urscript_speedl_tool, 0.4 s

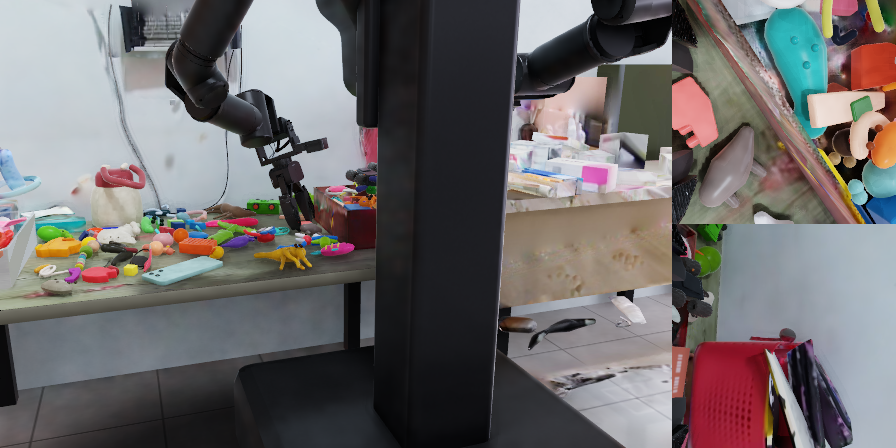R 226 119 1456, -43 28 86, 90 1 44, 82. L -77 396 1477, 33 94 -10, -30 0 -95, 59. Camera 405, 0 26 97, 100 0 0

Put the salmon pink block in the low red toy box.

speedl(in_tool([0.000, 0.000, 0.000, 0.00, 0.00, 0.00]), a=5) # right
rq_move(0) # right
speedl(in_tool([0.001, 0.001, 0.004, 0.00, 0.00, 0.00]), a=5) # left
rq_move(88) # left
